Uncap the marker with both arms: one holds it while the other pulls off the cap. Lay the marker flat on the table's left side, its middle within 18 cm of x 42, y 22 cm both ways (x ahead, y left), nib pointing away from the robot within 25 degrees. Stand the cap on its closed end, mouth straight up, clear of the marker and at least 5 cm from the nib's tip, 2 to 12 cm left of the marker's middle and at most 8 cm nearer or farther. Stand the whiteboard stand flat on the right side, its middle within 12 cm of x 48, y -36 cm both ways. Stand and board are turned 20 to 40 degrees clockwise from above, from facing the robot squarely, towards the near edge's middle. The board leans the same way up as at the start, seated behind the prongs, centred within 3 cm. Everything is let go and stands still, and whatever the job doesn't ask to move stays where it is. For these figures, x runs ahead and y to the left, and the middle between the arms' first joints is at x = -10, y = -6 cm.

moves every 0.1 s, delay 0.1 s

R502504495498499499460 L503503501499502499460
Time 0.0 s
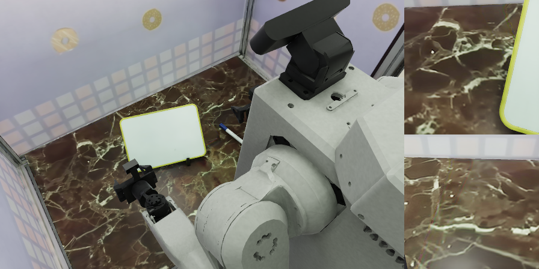C554 R542718452445534576581499559090e631710321 L440725374443539572579504561089e541709251

R503507489497499497460 L509508503498504498460
R506516480494497495467 L516514505497507497461
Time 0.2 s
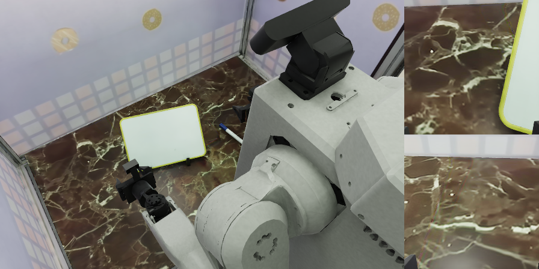C554 R542719452445535576581499559076e631710321 L441725374443539572580504560075e541709251

R509521472492496493487 L520518505496509497481
R508520474493496494500 L520517505496509497500
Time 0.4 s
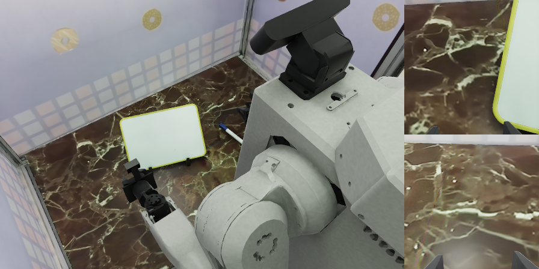C554 R543721449445539574580499560043e633709319 L442725375446540574582504558039e540709250

R507519474493497494500 L519519503495509497500
R508520472492496493500 L521520504494510496500
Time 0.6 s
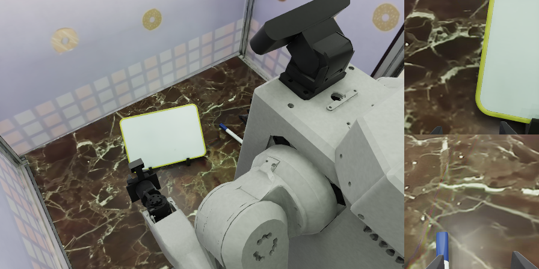C554 R545726444445546570578499562042e636707316 L445728376451543576585504552035e538709248

R508520471492496493500 L523521505494510496500
R506513483495497495500 L514513503497506497500
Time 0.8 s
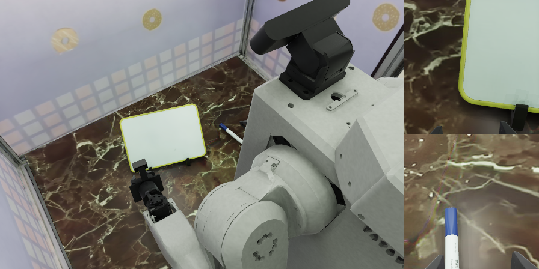C554 R546731438445553565576500564042e639705314 L450732377459547578589503545035e535708246

R505511485496498496500 L512511503498505498500
R504510484496497496500 L513512503497506498500
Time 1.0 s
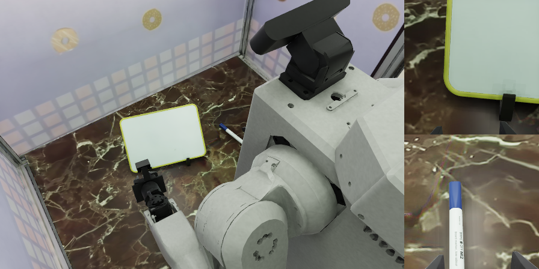C554 R548734434446557562576500565042e641704313 L452734378462549578591503542035e533708245

R504510484496497496500 L514513503497506497500
R505510486496498496500 L511511502497505498500
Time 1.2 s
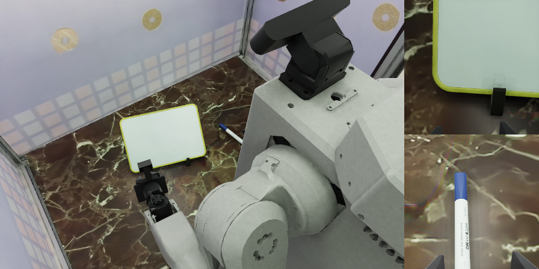C554 R549736432447560559574500567042e643703312 L454736378466551579592502538035e532708244

R503508489497498497500 L509508502498504498500
R501505490498498498500 L509507502498504498500
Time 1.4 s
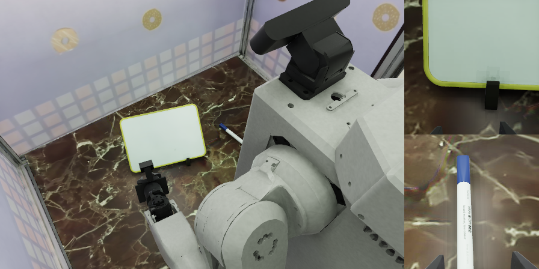C554 R550738430447563557574500567042e644702312 L455737378468553579593502537035e531708243

R502504492499498498500 L508507501498503499500
R502504493499499498500 L508507502499503499500
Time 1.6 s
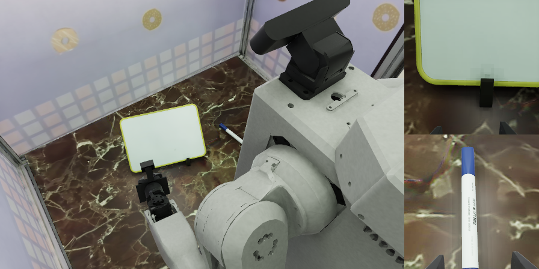C554 R550739428447564556573501568042e645702312 L456738379470554579594502535035e530708243

R501504493499499498500 L508507502499503498500
R501504493498499498500e509497503 L507507502499502498500
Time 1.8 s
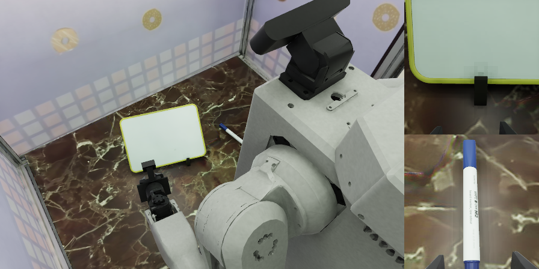C554 R551740427448566555573501568042e646701311 L458739379472554579594501533035e529708243

R502503494e509498504 L506505502
R502501497 L506505501
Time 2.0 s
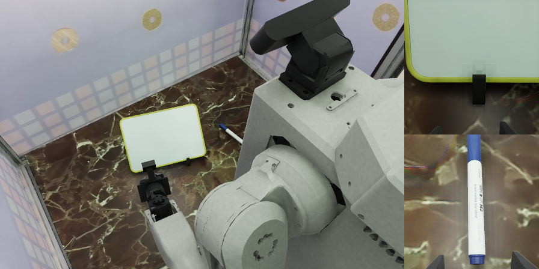C554 R551741425448567553572502569042e647701311 L458739379472555579595501532035e529708243

L505504501
L505504500
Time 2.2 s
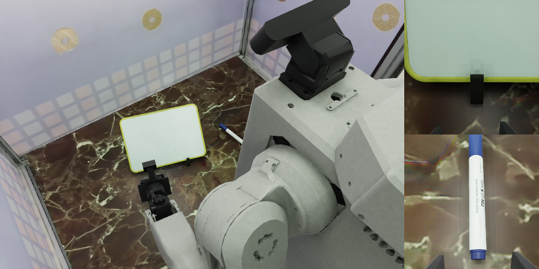C554 R551742425448567553572502569042e648700312 L458740379473555579595501532035e529708243

L504503500
L504503500
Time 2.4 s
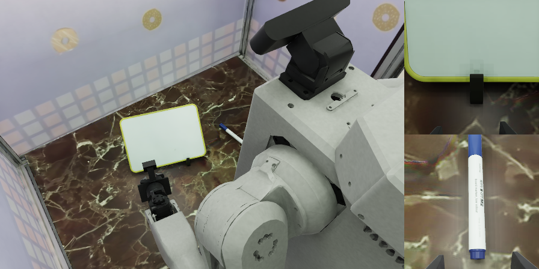C554 R551742425448567553572502569042e648700312 L458740379473555579595501532035e529708243

L504502501
L502502500
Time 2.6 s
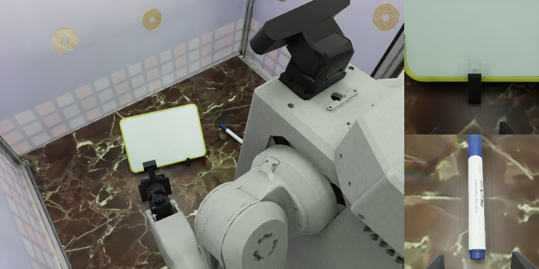C554 R551742425448567553572501569042e648700312 L459740380473555579595501532035e529708243

hold
hold
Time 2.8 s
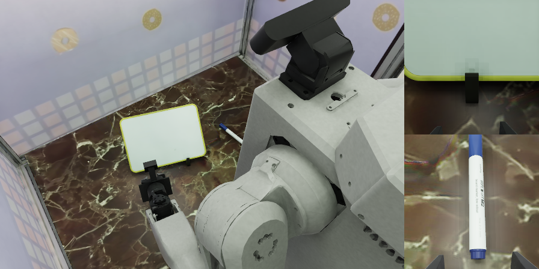C554 R551742425448567553572501569042e648700312 L459740380474555579595500531035e529708243

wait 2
R497503503 L499503504499501500500
R495507505 L498506507
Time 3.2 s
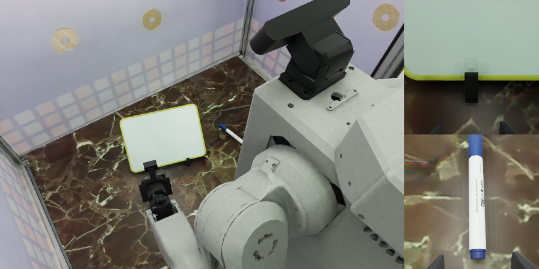C554 R551742425448567553572501569042e648700312 L459741380474555579595500531035e528708243

R489516512 L496514515497501500500
R485523518 L494518521496501500500
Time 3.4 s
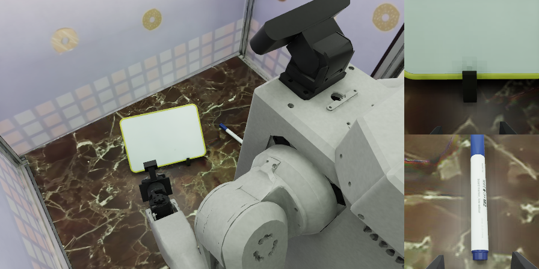C554 R550743425448568552572501569042e647701313 L459743381475556579595500530035e527709244

R484524519 L493521524496501499500
R486521517 L490520523
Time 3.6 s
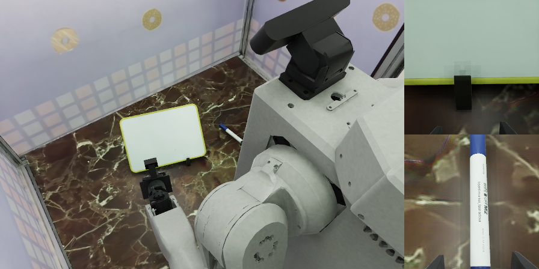C554 R548747427448568552572501570042e645703315 L459746384476559578596499530035e525710247

R490518512 L492518518
R493515508 L496515515
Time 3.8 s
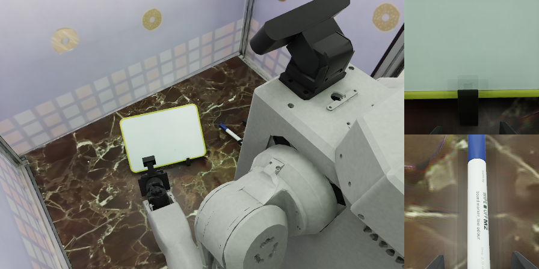C554 R545752431448568553572501570042e642706319 L457751389477560576596500529035e522713252

R495509505 L498509510
R497506503 L498505507
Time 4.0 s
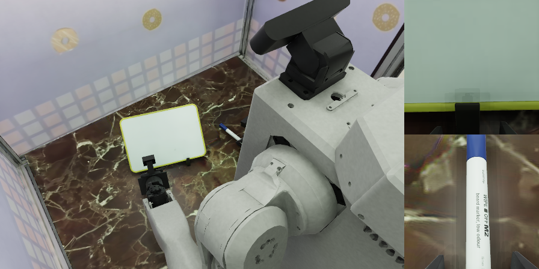C554 R544754432448568553572501570042e641707320 L456754391477560576596500529035e521714255

R498503502500500500460e501501504 L498503504499500501465
R498501501500500500460 L499500503500500501465
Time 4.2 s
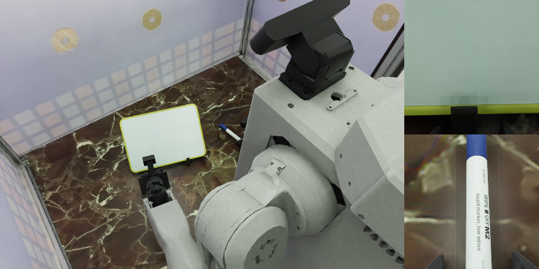C554 R544755432448568553572501569035e641707320 L456755392477561576596499529028e521714256

R499501501500500500473 L500499502500500500479
R500501501500500500486 L500500500500500500487
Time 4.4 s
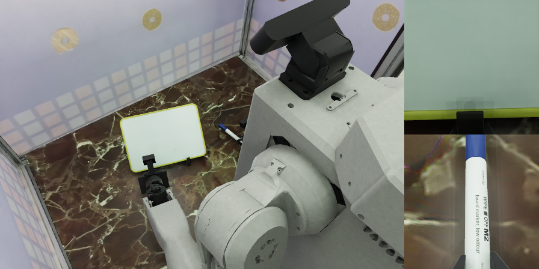C554 R543755432448567553572500570015e641707321 L456755392477560576596500529013e521714256

R500501501500500500486 L500500500500500500487
R499501501499500500486 L500499501500500500487
R499495501500500501490
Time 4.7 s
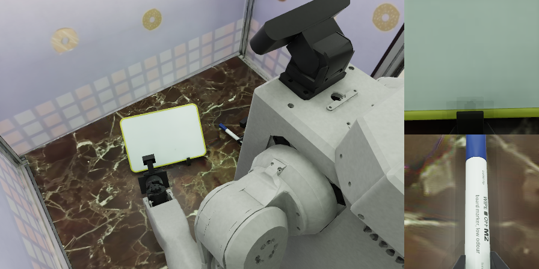C554 R543755432448567553572500570015e641707321 L456755392477560576596500529013e521714256

R499488501501499502490
R500475504503498503490
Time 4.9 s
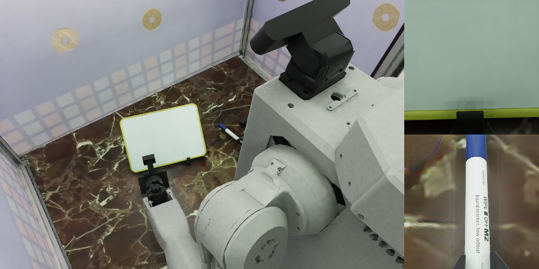C554 R543755433448567553572501570015e641707321 L456755392477561576596500529013e521714256

R500463507505498505490
R501466506505498504490
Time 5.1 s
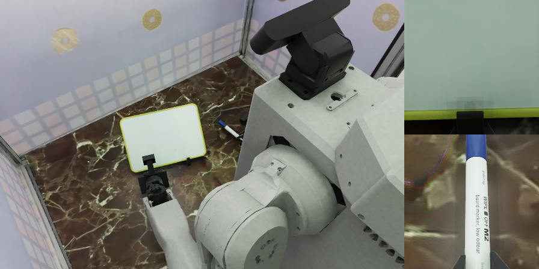C554 R542752433447566553571501570015e641707322 L456755392477561576596500529013e521714256

R501469505504497504490
R502467507505497505490
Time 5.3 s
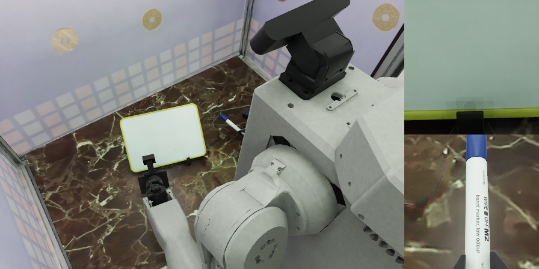C554 R543743436443561555570501571015e644707323 L456755393477561576596500529013e521714256

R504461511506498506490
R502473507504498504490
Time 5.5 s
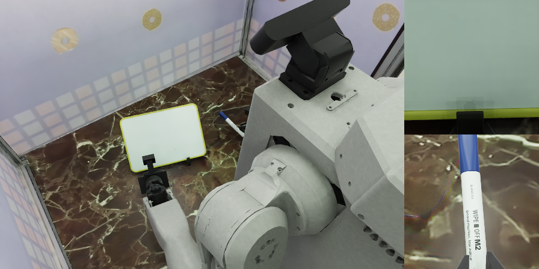C554 R543737437440558556569501572006e645706324 L456755393477561576596500529013e521714256

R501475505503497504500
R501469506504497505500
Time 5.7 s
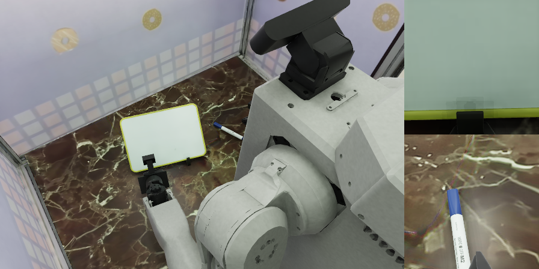C554 R544731439438554557568501573000e647706325 L456755393477561576596500529013e521714256

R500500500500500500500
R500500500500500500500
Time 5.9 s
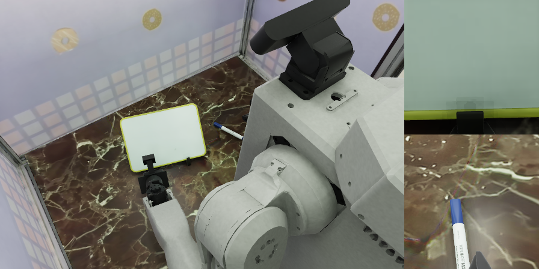C554 R544728440436552556567502574000e648706325 L456755393477561576596500529013e521714256

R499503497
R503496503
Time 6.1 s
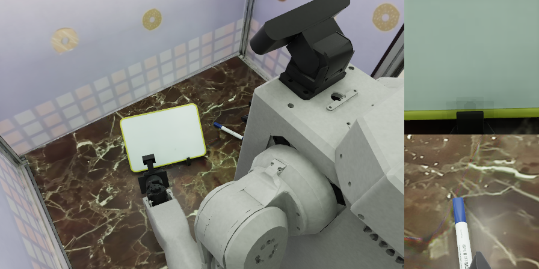C554 R544729440436552556567502575000e648706326 L456755393477561576596500529013e521714256

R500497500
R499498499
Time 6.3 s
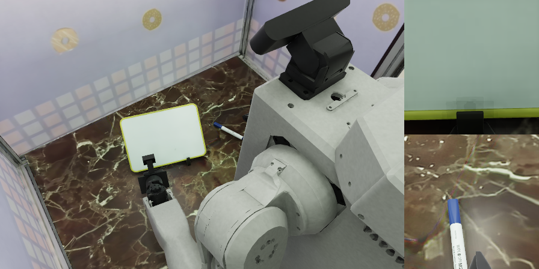C554 R545728441436552557567501574000e648706326 L456755393477561576596500529013e521714256

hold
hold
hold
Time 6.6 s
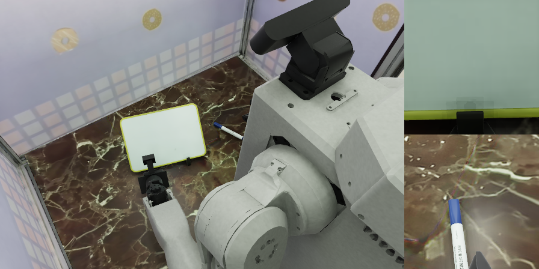C554 R544728440436552556567502574000e648706326 L456755393477561576596500529013e521714256

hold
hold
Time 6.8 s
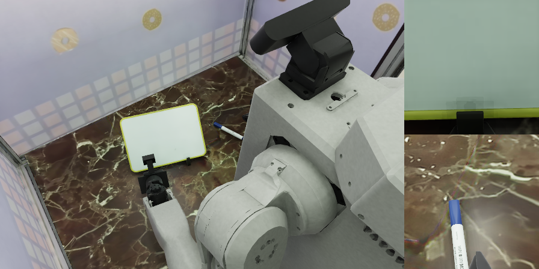C554 R544728440436552557567501574000e648706326 L456755393477561576596500529013e521714256

hold
R501504498499499499540
R502508496498498498540
R504519492496495495534
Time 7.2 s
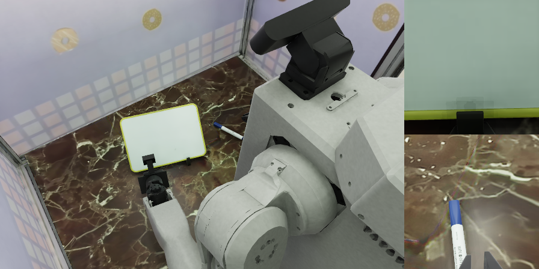C554 R544728440436552556567501575019e648706326 L456755393477561576596500529013e521714256

R505524489495493493514
R506522491496495494500
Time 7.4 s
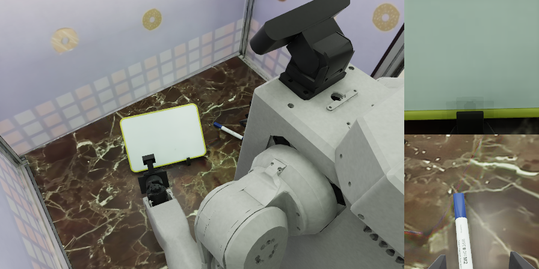C554 R545730439435555552564501577041e650705327 L456755393477561576596500529013e521714256

R506517494497496495500
R504516493497496495500
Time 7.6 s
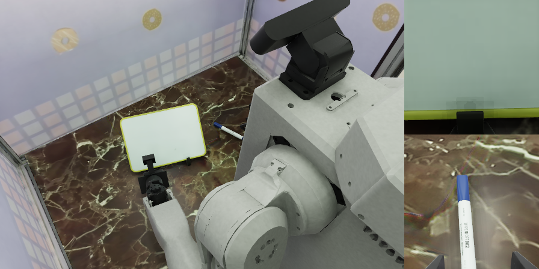C554 R546734437436559549561501579042e653704330 L456755393477561576596500529013e521714256

R504516493497496495500
R504512496498497496500
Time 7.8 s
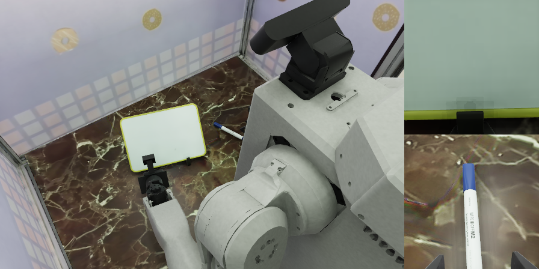C554 R546737436436562546559501581042e654704331 L456755393477561576596500529013e521714256

R503510497499497497500
R502509497499498498500
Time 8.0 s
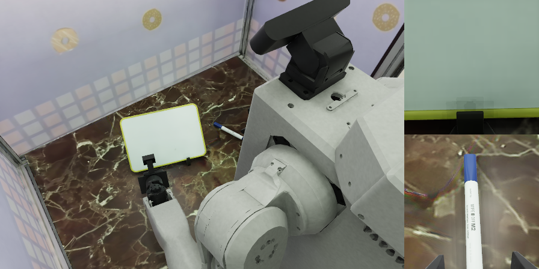C554 R547738435437563544558500582042e656704332 L456755393477561576596500529013e521714256

R503509497499498498500
R503509496498498498500e509497508
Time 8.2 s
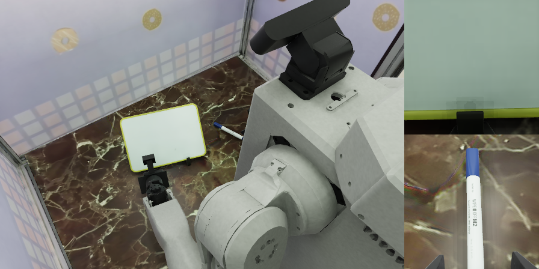C554 R547740435437564543557500582042e657703333 L456755393477561576596500529013e521714256

R503510496498498497500e509497510
R503507498
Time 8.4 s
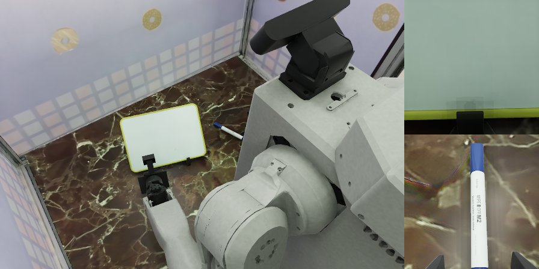C554 R547741434437565541555501583042e658703334 L456755393477561576596500529013e521714256

R502504500
R501502500
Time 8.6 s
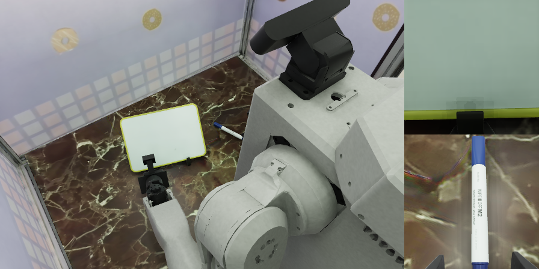C554 R547742433437566541555500584042e659702335 L456755393477561576596500529013e521714256

R501502500
R501502500
R501502501
hold
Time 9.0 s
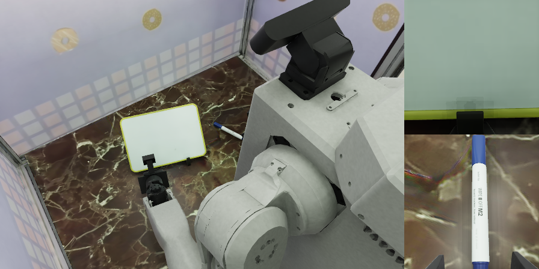C554 R547742433437567540555500584042e659702335 L456755393477561576596500529013e521714256

hold
hold
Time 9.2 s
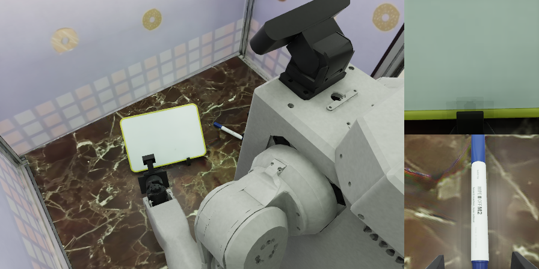C554 R548742433438567540555500584042e659702335 L456755393477561576596500529013e521714256

hold
R496505503
R493510506
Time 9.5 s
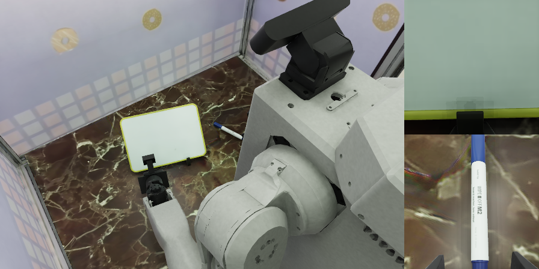C554 R548743433438567540555501584042e659703335 L456755393477561576596500529013e521714256

R487518512
R483523517501502501500
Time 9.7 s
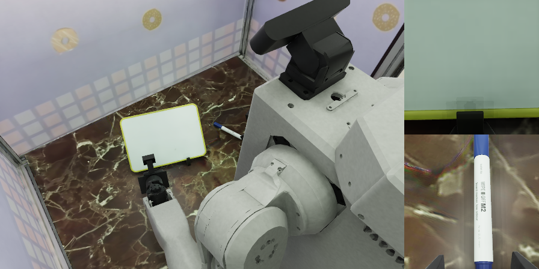C554 R546746434438568539554501584042e657704336 L456755393477561576596500529013e521714256

R484521515
R487517509
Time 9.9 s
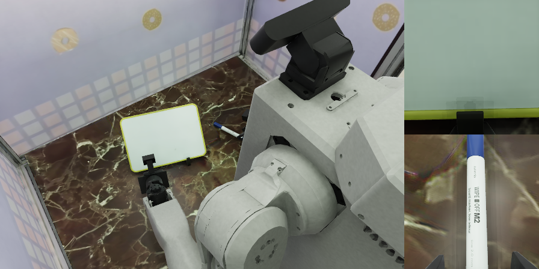C554 R544751437439568540555500583042e654706339 L456755393477561576596500529013e521714256

R492510506
R495505505
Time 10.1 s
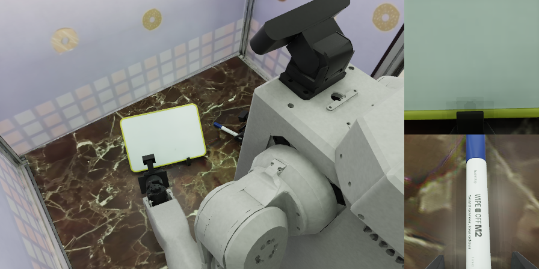C554 R541754438438568541556501583042e652707340 L456755393477561576596500529013e521714256

R497502502500500500460
R497499501500500500460
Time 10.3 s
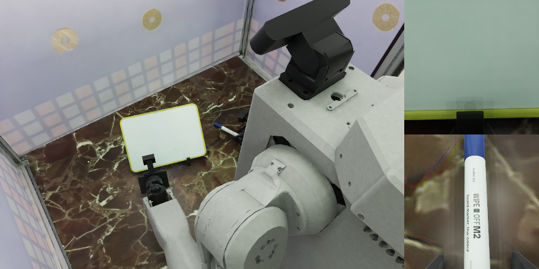C554 R541755439438567541556501583035e651708340 L456755393477561576596500529013e521714256

R499499501501500500473
R500500501501500500486
